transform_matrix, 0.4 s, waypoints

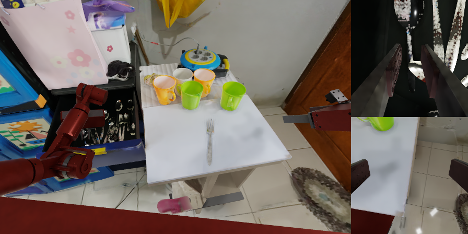R 467 -329 129, 58 27 -76, 42 -91 0, 94. L 532 492 -188, -7 32 -94, 46 -83 -32, 22. Base. Head 6 49. Camera 109 7 493, 65 6 -75, 9 -100 0
right matrix: 0.694 0.420 0.585 0.467 0.322 -0.908 0.270 -0.329 0.644 0.000 -0.765 0.129; gripper: 0.094
left matrix: 0.887 0.457 -0.069 0.532 0.453 -0.830 0.325 0.492 0.091 -0.319 -0.943 -0.188; gripper: 0.022
base: 0.000 0.000 0.000
head: 0.099 0.847

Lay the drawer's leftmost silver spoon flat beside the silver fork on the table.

right matrix: 0.693 0.420 0.585 0.467 0.322 -0.907 0.270 -0.329 0.645 0.001 -0.764 0.129
left matrix: 0.886 0.458 -0.072 0.532 0.455 -0.827 0.331 0.506 0.092 -0.326 -0.941 -0.219; gripper: 0.020
base: 0.000 0.000 0.001
